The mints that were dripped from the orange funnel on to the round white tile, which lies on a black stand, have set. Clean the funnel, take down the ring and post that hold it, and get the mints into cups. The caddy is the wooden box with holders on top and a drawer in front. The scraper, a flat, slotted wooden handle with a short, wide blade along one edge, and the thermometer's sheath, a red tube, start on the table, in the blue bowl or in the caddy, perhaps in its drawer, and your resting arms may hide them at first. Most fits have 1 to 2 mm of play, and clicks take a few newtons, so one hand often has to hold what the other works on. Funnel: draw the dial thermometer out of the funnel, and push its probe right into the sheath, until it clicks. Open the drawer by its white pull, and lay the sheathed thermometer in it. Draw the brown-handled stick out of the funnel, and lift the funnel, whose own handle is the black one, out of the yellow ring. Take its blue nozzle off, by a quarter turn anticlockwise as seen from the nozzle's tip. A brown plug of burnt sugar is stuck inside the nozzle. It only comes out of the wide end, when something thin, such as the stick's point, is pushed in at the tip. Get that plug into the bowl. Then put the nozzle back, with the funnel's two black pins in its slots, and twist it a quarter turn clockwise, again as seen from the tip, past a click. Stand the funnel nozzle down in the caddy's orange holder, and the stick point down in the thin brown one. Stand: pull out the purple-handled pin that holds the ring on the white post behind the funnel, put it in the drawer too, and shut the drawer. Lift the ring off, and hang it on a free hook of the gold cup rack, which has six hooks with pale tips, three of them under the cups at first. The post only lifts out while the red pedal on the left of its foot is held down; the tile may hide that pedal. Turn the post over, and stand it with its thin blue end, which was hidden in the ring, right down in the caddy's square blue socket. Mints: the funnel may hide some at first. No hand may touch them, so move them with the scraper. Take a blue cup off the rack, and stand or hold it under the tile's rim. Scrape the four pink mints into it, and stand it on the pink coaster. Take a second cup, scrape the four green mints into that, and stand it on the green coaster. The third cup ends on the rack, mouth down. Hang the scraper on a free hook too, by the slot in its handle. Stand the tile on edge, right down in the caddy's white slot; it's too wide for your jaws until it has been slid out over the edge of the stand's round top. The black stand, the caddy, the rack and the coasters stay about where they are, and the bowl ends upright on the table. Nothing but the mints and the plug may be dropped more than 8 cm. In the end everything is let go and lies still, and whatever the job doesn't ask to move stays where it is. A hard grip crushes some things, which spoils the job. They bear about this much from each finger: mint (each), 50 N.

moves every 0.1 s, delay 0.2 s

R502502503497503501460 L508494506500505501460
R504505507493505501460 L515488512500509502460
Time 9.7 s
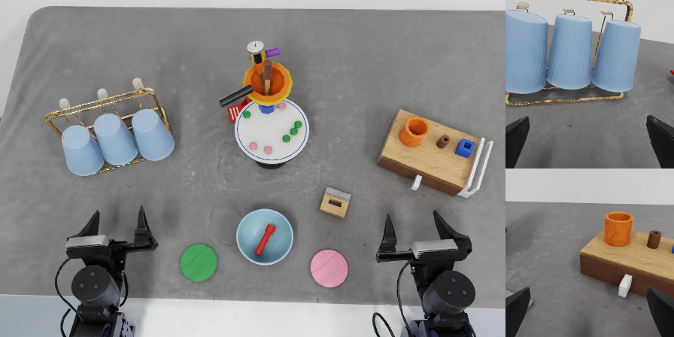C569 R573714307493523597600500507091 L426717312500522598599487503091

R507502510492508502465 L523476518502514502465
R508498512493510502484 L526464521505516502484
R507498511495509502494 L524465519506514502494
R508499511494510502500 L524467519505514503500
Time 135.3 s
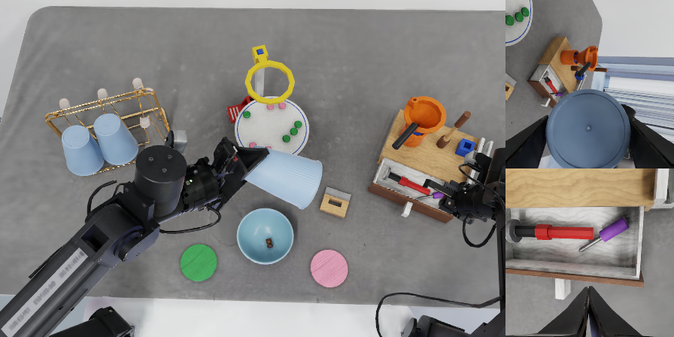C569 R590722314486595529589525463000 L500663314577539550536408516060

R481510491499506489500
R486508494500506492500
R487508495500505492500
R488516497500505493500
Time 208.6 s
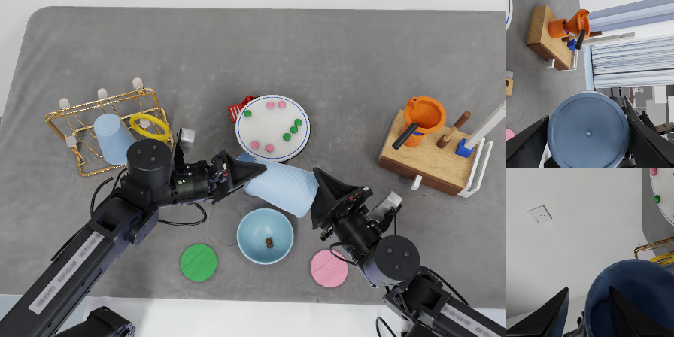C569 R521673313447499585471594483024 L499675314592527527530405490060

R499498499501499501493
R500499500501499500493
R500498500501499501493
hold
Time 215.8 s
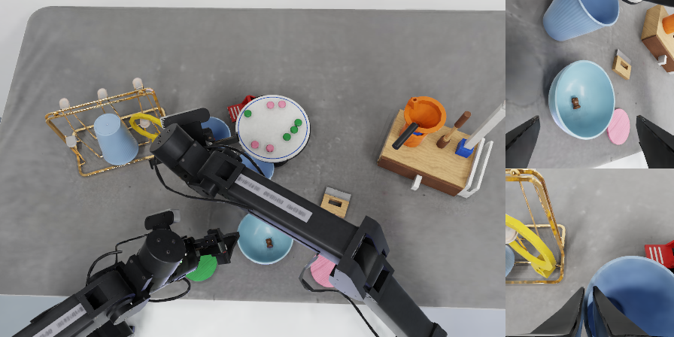C569 R463703347478568570595501530006 L481709294561563549573432496075

R505520515502499489494
R505517510501500493494
R504514507501500495494
R503513505501501497494
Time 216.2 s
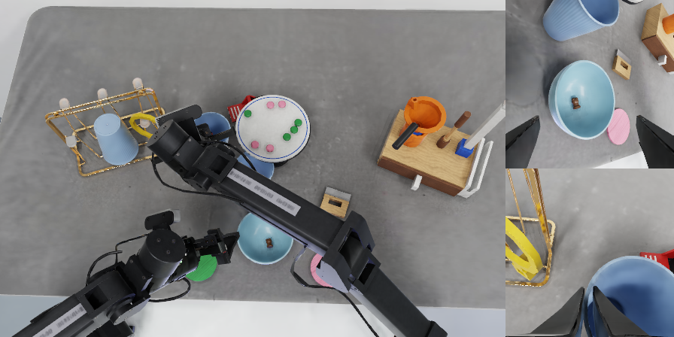C569 R462709352483569571594489533006 L481709294561563549573432496075

R503515505
R503515505
R503513505501501497494
R503513505501501497494
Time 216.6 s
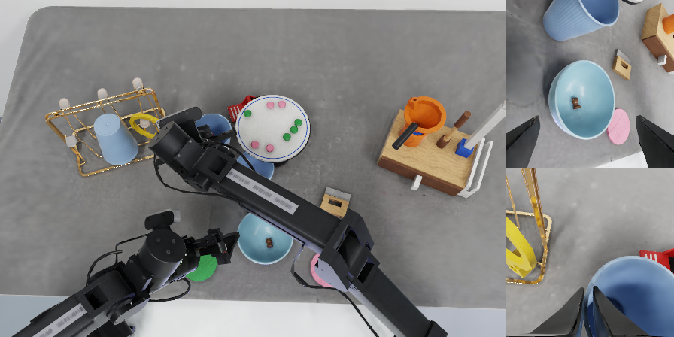C569 R463712352484569571593487534006 L481709294561563549573432496075

R503511505
R503509504
R503507504
R503506504
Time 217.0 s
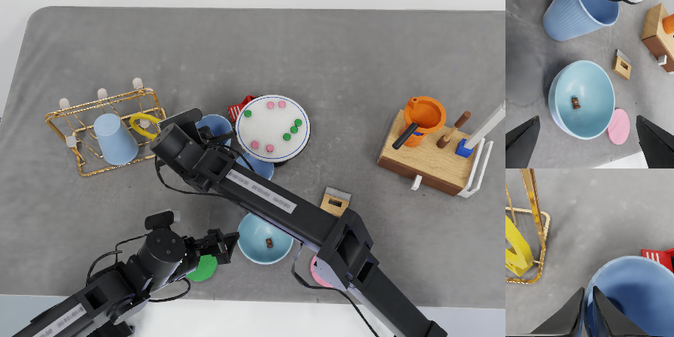C569 R463714353484569571593486534006 L481709294561563549573432496075

R503506503
R503506503
R502505502
R501504501
R501502501
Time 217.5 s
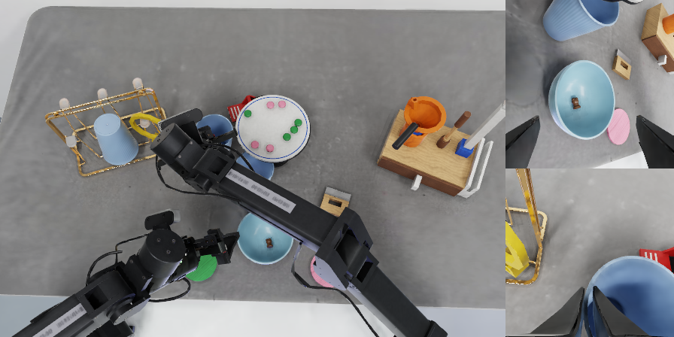C569 R463715353486569571593485533006 L481709294561563549573432496075

hold
hold
hold
hold
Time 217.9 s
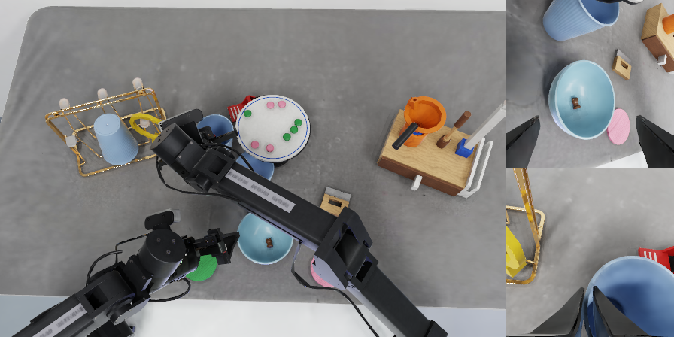C569 R464716354486569571593485533006 L481709294561563549573432496075

R500506499
R499512498501499500494
R505510499
R509501500
R514501501
R514502501
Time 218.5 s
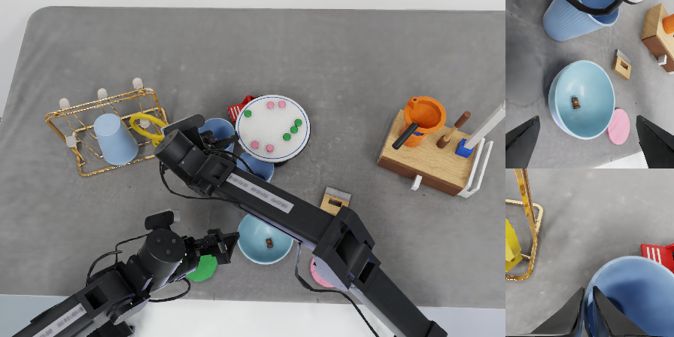C569 R465719353486568572593484533006 L481709294561563549573432496075

R511502500
R507502498
R507502498
R508503498
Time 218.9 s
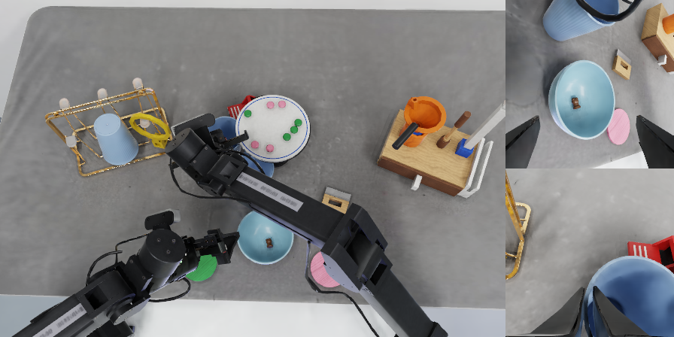C569 R469719354486567573593484532006 L481709294561563549573432496075

R509503499
R508503499
R505503498
R503503497
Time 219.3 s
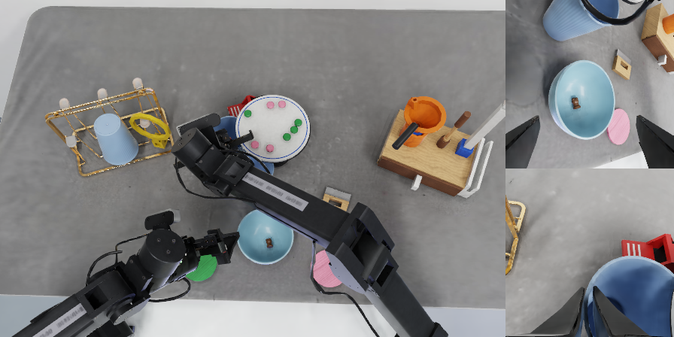C569 R472719354486567573593484532006 L481709294561563549573432496075

R502503497497499500518
R501503497497499500518
R501503497498499500513
R499501497
